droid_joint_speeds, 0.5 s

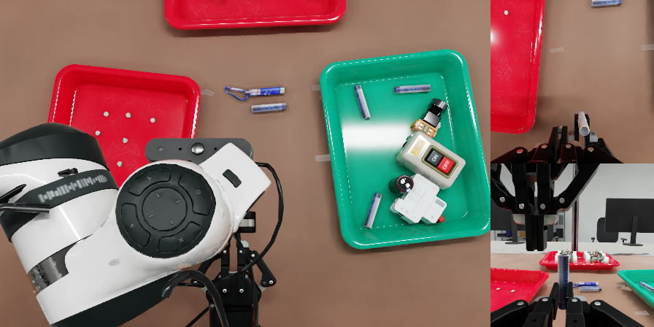R joints 70 48 17 -111 -101 82 156, 308 15 109, 100 -1 -1, -1 -100 0, 12. L joints -28 15 -29 -119 8 132 -61, 318 44 170, -1 0 -100, -1 -100 0, 8. Camera 307 -18 865, 14 2 -99, -2 -100 -2

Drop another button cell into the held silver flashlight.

[0.00, 0.00, 0.00, 0.00, 0.00, 0.00, 0.00, 1.00, -0.07, 0.09, 0.01, 0.12, 0.05, -0.04, -0.08, 0.98]
